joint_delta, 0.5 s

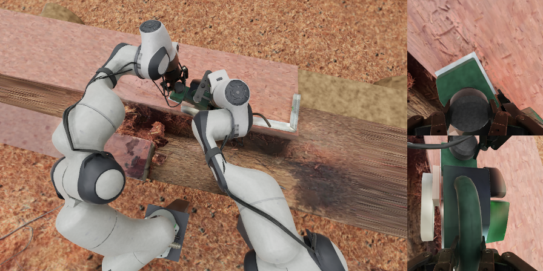R joints -109 -37 137 -86 30 135 -57, 625 187 265, 33 22 -92, 93 -22 28, 29. L joints -132 -40 127 -87 22 109 -59, 667 361 214, -5 -16 -99, 79 -61 6, 52. Camera 277 147 1053, 21 5 -98, 23 -97 0

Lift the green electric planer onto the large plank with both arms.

R399410542670567437435471 L428427540649534452498459
